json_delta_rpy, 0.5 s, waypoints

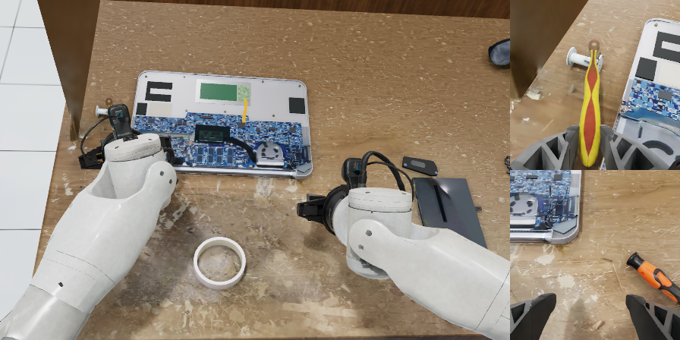R 448 -234 64, 62 -3 -79, -5 -100 0, 56. L 597 125 34, 72 20 -67, 27 -96 0, 14. Camera 5 2 850, 55 -12 -83, -7 -99 10

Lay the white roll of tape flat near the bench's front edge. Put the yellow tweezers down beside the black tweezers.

{"right": {"position": {"x": 25.0, "y": -55.6, "z": -1.8}, "rotation": {"roll": -0.6, "pitch": -2.0, "yaw": -6.5}, "grip": 0.79}, "left": {"position": {"x": -27.5, "y": 1.6, "z": 1.1}, "rotation": {"roll": 0.1, "pitch": 0.1, "yaw": 0.1}, "grip": 0.00}}
